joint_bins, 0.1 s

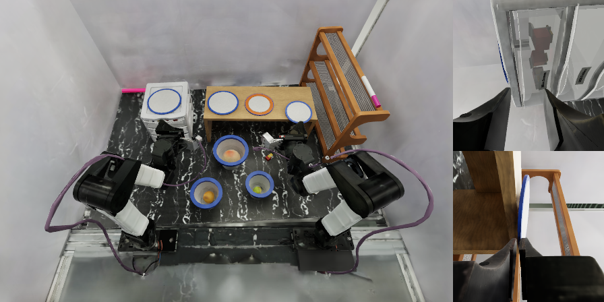R joints 26 94 19 75 25 -90, 381 -247 174, 100 -2 -1, 1 0 100, 4. L joints -18 95 23 66 -20 87, 402 268 151, 99 3 -11, -11 -1 -99, 35. Camera -122 11 846, 51 2 -86, 0 -100 -2

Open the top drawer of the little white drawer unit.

128 127 128 127 128 128 0 128 128 128 128 128 128 97
